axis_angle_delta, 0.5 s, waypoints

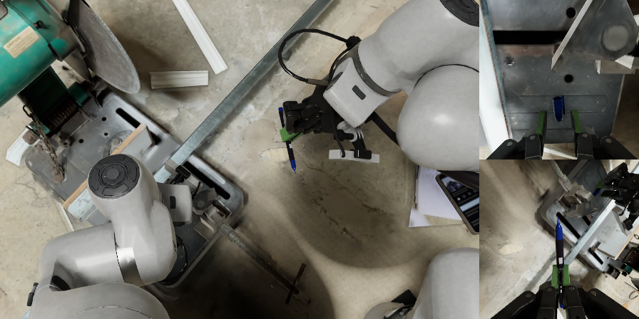R 409 -200 287, 18 47 -86, 33 80 50, 7. L 424 89 102, -2 2 -100, -94 -35 1, 34. Camera 184 43 1000, 30 -19 -93, -53 -85 0

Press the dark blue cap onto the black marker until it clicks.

right position: 0.0 0.0 0.0; gripper: 0.0
left position: 0.5 -0.1 -2.1; rotation: -0.29 -0.94 -0.16 1.5
